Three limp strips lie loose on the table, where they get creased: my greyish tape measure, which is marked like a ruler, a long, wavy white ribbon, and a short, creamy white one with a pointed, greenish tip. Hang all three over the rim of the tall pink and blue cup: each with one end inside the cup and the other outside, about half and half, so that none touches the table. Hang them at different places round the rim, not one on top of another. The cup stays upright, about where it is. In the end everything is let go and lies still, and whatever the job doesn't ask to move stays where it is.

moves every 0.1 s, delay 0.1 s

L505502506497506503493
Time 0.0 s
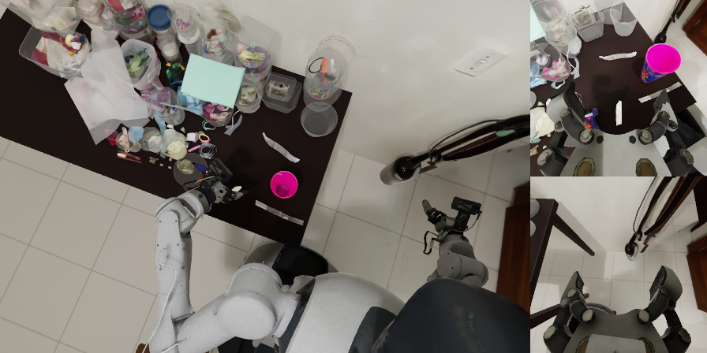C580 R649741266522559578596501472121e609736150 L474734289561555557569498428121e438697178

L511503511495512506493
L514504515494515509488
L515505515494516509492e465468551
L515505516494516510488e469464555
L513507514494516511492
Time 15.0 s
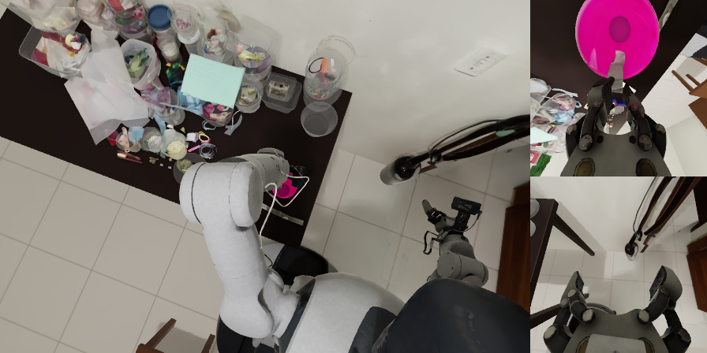C580 R649741266522559578596501472121e609736150 L500748285500600500490500400030e481612261

L500500500499500499505
hold
hold
hold
hold
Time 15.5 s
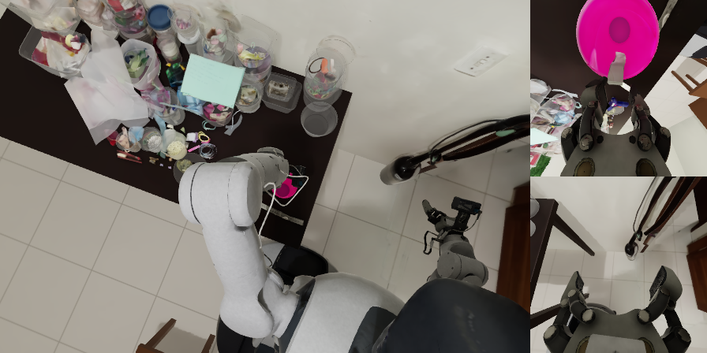C580 R649741266522559578596501472121e609736150 L500748285500600500490500400034e481612261

hold
hold
hold
hold
L501490499
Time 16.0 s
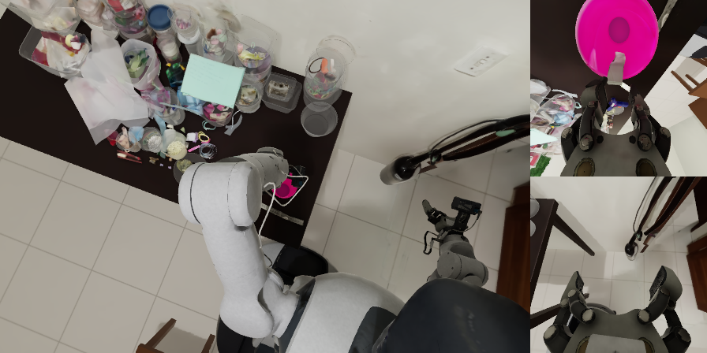C580 R649741266522559578596501472121e609736150 L500748285500600500490500400034e481611259

L502479498
L511480487501503500500
L519486477502505501500
L519491475501505500500
L520495476500505500500e501495494
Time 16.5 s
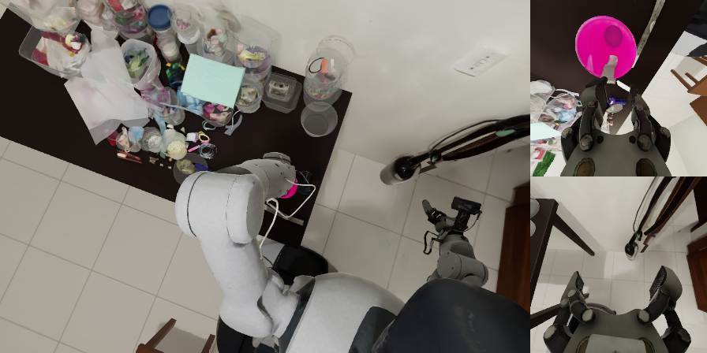C580 R649741266522559578596501472121e609736150 L507741277500600501485501401034e482606255

L522498473500506500500e502498498
L524498471500506499500
L521503471500506500500
L522508472501506501500
L520510472500506501500
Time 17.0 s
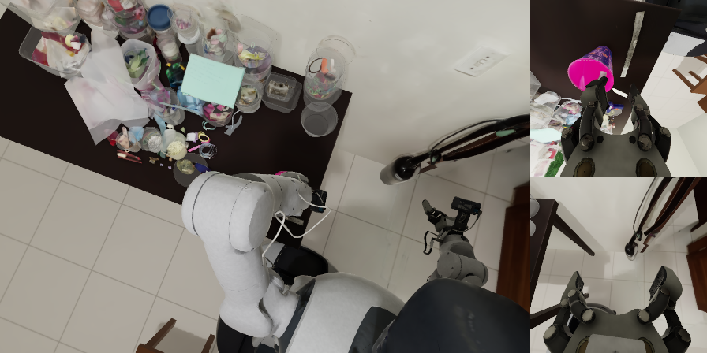C580 R649741266522559578596501472121e609736150 L517742265501600502477502403034e486607256

L515519476499505500500e515516519
L511528482499503500500e517526526
L508530483
L507532488500502501500
L505535491
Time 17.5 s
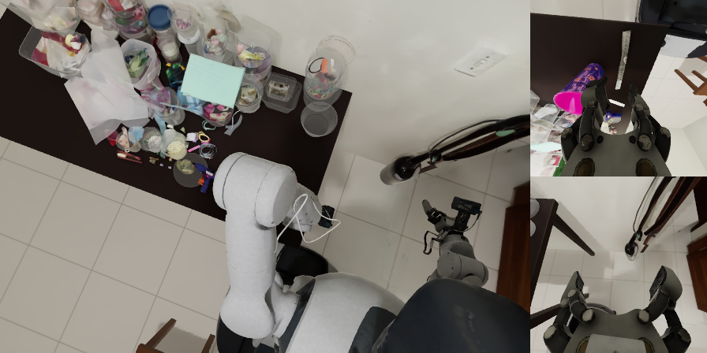C580 R649741266522559578596501472121e609736150 L523756257500600502472502404034e496618266

L504535491e515536522
L503532493499501500496e510534519
L502529494
L502524496
L502519497
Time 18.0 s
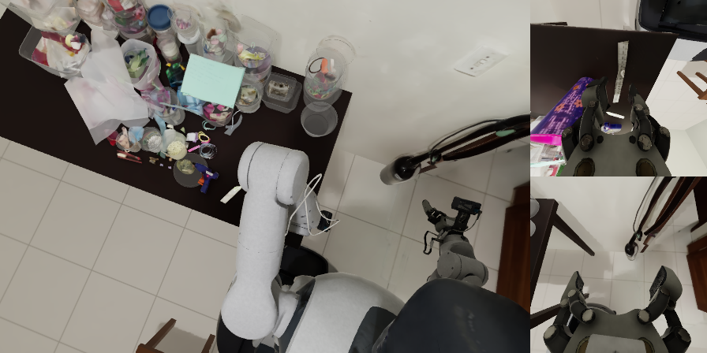C580 R649741266522559578596501472121e609736150 L524769255500600502471502404032e503631273

L502514498
L501511499500501500500
L501510499
L501509500
L500507500
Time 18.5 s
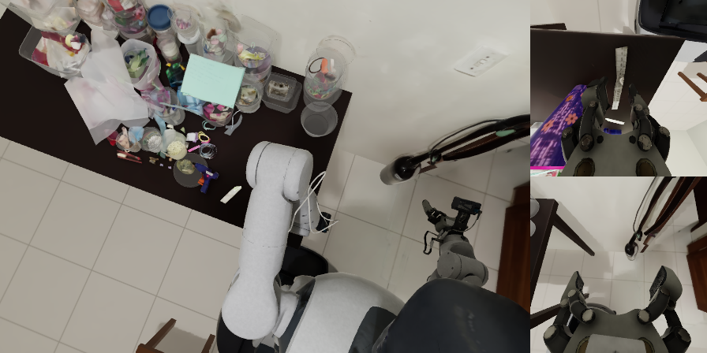C580 R649741266522559578596501472121e609736150 L524775254500600501471501404032e505637275

L500506500
L500506500
L501506500500501500500
L501505501
L500503501
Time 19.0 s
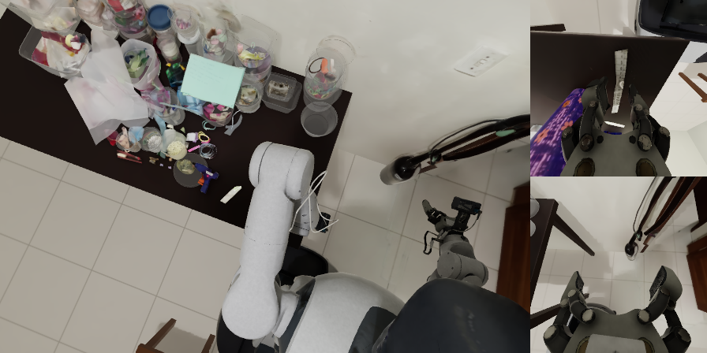C580 R649741266522559578596501472121e609736150 L525778254501600501470501405032e507640276

hold
hold
hold
L501507498
L501512498
L501512498
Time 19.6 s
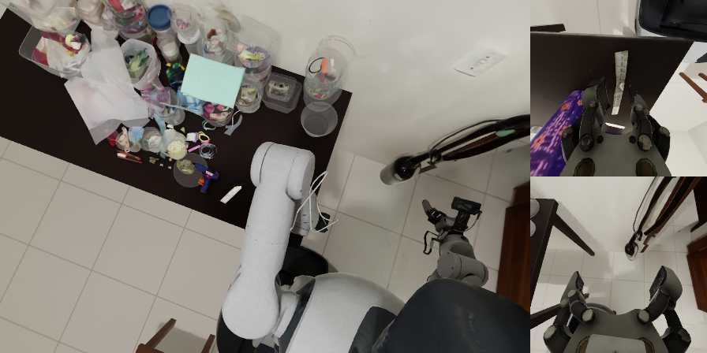C580 R649741266522559578596501472121e609736150 L525780254500600501470501405032e507642276

L502509499
L502508499
L502506499
L501506499
L501505500
